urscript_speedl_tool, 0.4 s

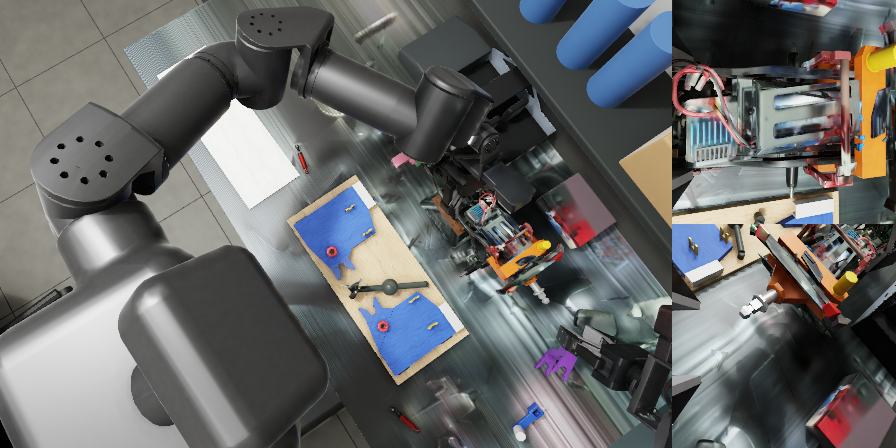R 420 848 -32, -30 83 46, 94 35 -2, 50. L 258 888 216, 23 91 -34, -83 0 -56, 76. Camera 1026, 0 98 19, 100 0 0

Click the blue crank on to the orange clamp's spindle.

speedl(in_tool([-0.137, 0.043, 0.005, -0.20, -0.52, 0.62]), a=5) # right
rq_move(135) # right
speedl(in_tool([0.000, 0.000, 0.000, 0.00, 0.00, 0.00]), a=5) # left
rq_move(172) # left
